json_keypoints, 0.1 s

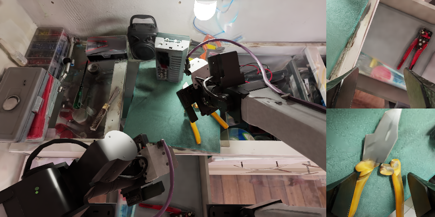R 330 -119 31, 45 31 -84, 55 -83 0, 86. L 122 38 83, 24 -61 -76, -94 -35 -1, 75. Camera 77 -7 568, 41 1 -91, 1 -100 0
{"right": {"points": [275.1, -155.5, 131.0, 300.4, -74.7, 30.9, 358.9, -162.8, 30.4]}, "left": {"points": [93.8, 111.3, 173.5, 77.7, 21.5, 82.2, 166.6, 55.1, 83.0]}}

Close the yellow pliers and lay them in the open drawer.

{"right": {"points": [276.2, -149.4, 117.1, 301.2, -67.7, 17.5, 360.4, -156.2, 16.6]}, "left": {"points": [99.3, 145.3, 174.3, 94.5, 57.7, 79.5, 177.1, 105.6, 79.2]}}
